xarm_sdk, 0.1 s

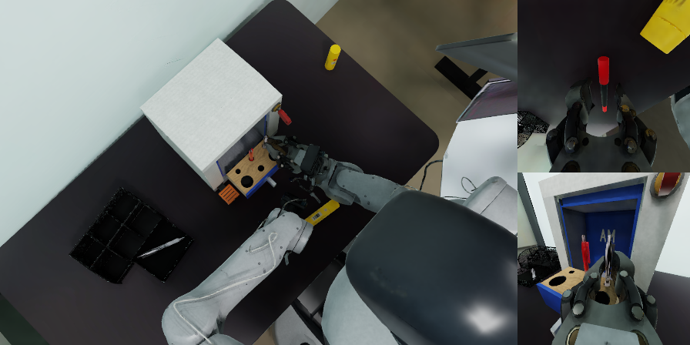R 454 -106 180, 88 34 33, 35 -93 1, 10. L 252 44 12, -2 7 -100, -95 -32 -1, 37. Camera 253 126 1334, 14 -13 -98, -70 -71 0
right.set_servo_cartesian([454.5, -105.8, 180.2, 1.6, -71.0, -160.7])
right.set_gripper_position(71)
left.set_servo_cartesian([252.0, 43.9, 12.3, -179.7, 4.1, -71.2])
left.set_gripper_position(262)

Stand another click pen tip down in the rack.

right.set_servo_cartesian([454.4, -105.9, 180.3, 1.7, -70.9, -161.0])
right.set_gripper_position(170)
left.set_servo_cartesian([251.7, 45.0, 11.3, -179.7, 4.1, -70.8])
left.set_gripper_position(222)
